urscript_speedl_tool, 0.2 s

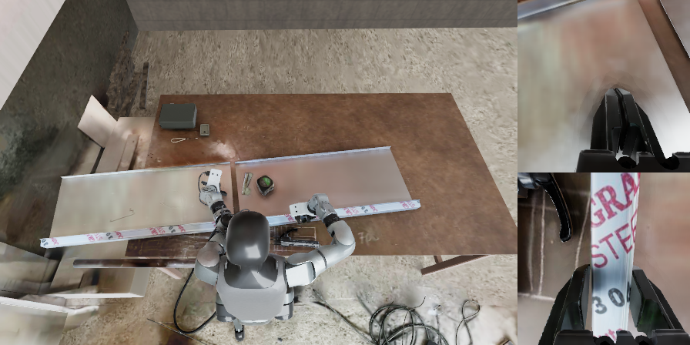R 196 1126 408, -26 96 -4, -12 1 99, 29. L -181 1148 579, 14 75 65, 97 2 -23, 0. Camera 1160, 1 87 49, 100 -1 0

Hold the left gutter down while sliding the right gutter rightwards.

speedl(in_tool([-0.019, -0.001, -0.004, 0.00, 0.00, 0.00]), a=5) # right
rq_move(255) # right
speedl(in_tool([0.000, 0.000, 0.000, -0.02, -0.04, 0.01]), a=5) # left
rq_move(254) # left
